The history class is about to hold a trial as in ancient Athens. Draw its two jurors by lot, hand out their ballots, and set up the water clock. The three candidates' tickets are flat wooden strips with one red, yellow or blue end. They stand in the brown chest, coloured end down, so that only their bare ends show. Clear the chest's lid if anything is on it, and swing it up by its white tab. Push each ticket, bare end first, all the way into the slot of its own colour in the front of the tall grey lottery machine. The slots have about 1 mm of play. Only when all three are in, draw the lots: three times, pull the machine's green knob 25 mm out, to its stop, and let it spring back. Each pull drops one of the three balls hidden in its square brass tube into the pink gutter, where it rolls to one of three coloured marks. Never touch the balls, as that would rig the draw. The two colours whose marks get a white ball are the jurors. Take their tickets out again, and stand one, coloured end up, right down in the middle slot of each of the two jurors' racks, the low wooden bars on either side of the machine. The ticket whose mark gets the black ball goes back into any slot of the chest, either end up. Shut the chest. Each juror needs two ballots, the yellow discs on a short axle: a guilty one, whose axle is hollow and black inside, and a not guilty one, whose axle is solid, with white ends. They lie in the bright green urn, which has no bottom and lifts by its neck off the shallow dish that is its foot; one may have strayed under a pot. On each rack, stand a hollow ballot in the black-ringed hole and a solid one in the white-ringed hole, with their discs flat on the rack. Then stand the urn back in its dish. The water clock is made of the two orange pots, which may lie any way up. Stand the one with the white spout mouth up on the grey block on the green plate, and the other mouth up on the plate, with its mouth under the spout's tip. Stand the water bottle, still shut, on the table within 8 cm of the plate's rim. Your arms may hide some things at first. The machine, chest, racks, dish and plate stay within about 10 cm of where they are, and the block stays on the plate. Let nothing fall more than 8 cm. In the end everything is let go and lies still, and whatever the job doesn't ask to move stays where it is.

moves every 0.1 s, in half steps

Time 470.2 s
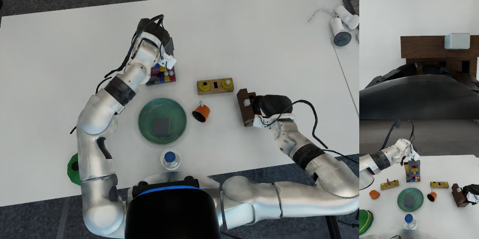C573 R567663305475597499487498599006e577603249 L479631343476597497550515585083e458604283

R499502496 L500500500500500500505
L500500500500500500505
L500500500500500500505
L500500500500500500505
L500500500500500500505
R500500500500500500525 L500500500500500500505
R502500500500500500525 L500500500500500500505
R500498502500500500518 L500500500500500500505
R498494507504500501512 L500500500500500500505
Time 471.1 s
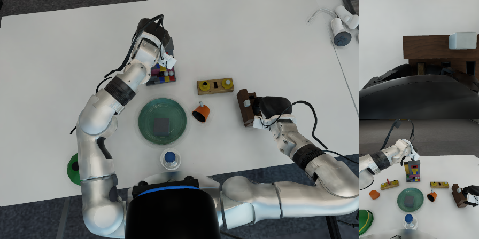C573 R567664304475597496487501599017e577603249 L479631343476597497550515585083e458604283

R500494506504500499509 L500500500500500500505
R500494506504500499508 L500500500500500500505
R500496506502500500507 L500500500500500500505
R499496504502500500506 L500500500500500500505
R505474503502500500506 L500500500500500500505
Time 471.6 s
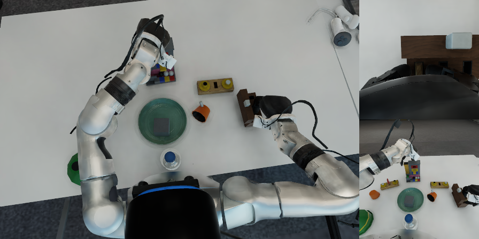C573 R567663305475597497487499599020e577602248 L479631343476597497550515585083e458604283

R507454502500500500506 L500500500500500500505
R531438509501498496507 L500500500500500500505
R549438517500498492506 L500500500500500500505
R535432526501498477510 L500500500500500500505
R511426534504498466510 L500500500500500500505
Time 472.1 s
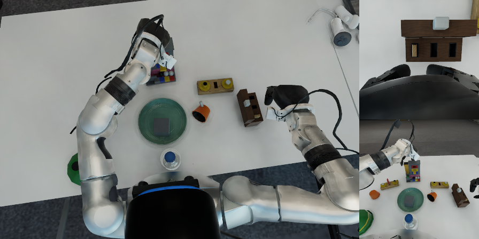C573 R573649308484599498485499599023e576599246 L479631343476597497550515585084e458604283

R470442528503500464512 L500500500500500500505
R450464521504500468511 L500500500500500500505
R444478514504500474509 L500500500500500500505
R463482509504502483507 L500500500500500500505
R473490507503504489507 L500500500500500500505
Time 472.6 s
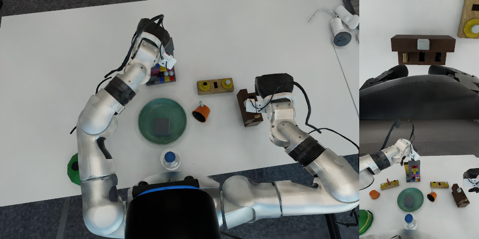C573 R563643312503600499484501599029e577602251 L479631343476597497550515585084e458604283

R474496502502502493507 L500500500500500500505
R474500502503500495507 L500500500500500500505
R476498502503500495506 L500500500500500500505
R480498503503500495506 L500500500500500500505
R484498502503500495505 L500500500500500500505
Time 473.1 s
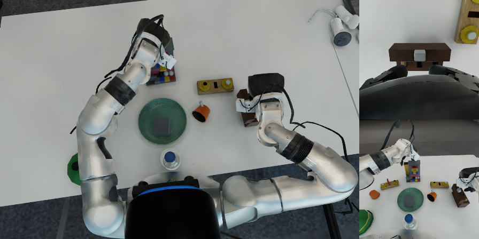C573 R558643312506600500485501599030e576604255 L479631343476597497550515585084e458604283

R485502499501500496505 L500500500500500500505
R484502502501500498505 L500500500500500500505
R484502502501500498505 L500500500500500500505
R490500500501500498505 L500500500500500500505
R496500501501500498505 L500500500500500500505
